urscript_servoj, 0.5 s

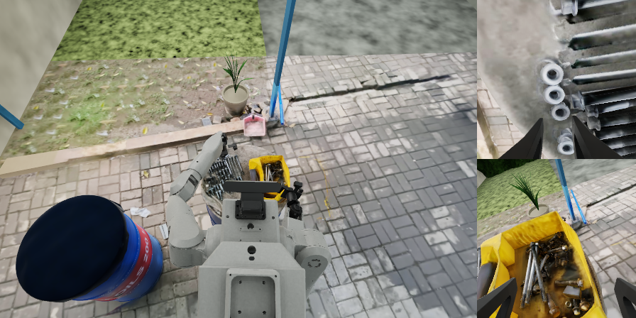R joints 31 7 -8 127 -14 -29 3, 439 -255 154, 93 0 -36, -11 -95 -28, 89. L joints 47 20 -53 -53 -36 34 78, 708 161 27, 0 0 -100, -98 -19 0, 26. Camera -154 37 1460, 50 1 -86, 2 -100 1
servoj([0.5342, 0.1181, -0.1431, 2.2129, -0.2389, -0.5035, 0.0468]) # right
rq_move(3) # right
servoj([0.8197, 0.3564, -0.9190, -0.9289, -0.6247, 0.5909, 1.3544]) # left
rq_move(181) # left

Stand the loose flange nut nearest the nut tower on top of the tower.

servoj([0.8139, 0.3385, -0.9159, -0.8906, -0.6203, 0.5732, 1.3292]) # left
rq_move(182) # left
